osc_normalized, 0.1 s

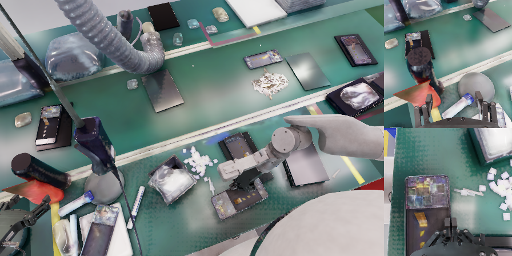R 253 -83 64, -8 48 -87, 100 9 -4, 2. L 359 436 212, 77 -30 -57, -35 -94 2, 70. Camera 131 100 789, 44 -15 -89, -33 -94 0

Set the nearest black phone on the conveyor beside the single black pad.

[-0.071, -0.001, -0.040, 0.038, -0.021, 0.023, 1.00, 0.000, 0.000, 0.000, 0.000, 0.000, 0.000, -1.00]
